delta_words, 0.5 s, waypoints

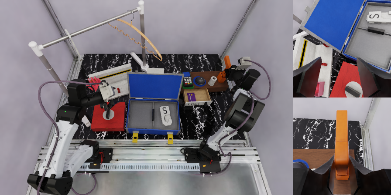R 510 767 645, -6 16 99, 100 -2 6, 21. L -151 667 401, 81 33 49, 38 34 -86, 65. Camera 947, 0 86 50, 100 0 0

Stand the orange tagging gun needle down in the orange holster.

R right 1 down 7 away 1 tipaway 1 tipleft 1 close 14 L right 0 tipaway 0 open 1
